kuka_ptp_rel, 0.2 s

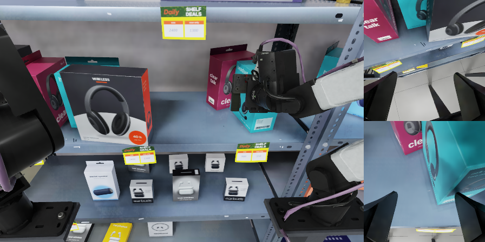R joints 28 60 17 21 28 11, 306 -231 121, 94 -3 -33, -3 -100 0, 87. L joints 56 39 45 -70 56 59, 170 341 201, 82 -26 -51, -30 -95 0, 86. Camera -256 -4 424, 84 -3 -55, -3 -100 1

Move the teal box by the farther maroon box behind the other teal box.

R: PTP_REL {A1 -1.32, A2 -1.44, A3 -3.23, A4 7.38, A5 -0.93, A6 -1.64}
R: GRIP(86.8)
L: GRIP(87.0)
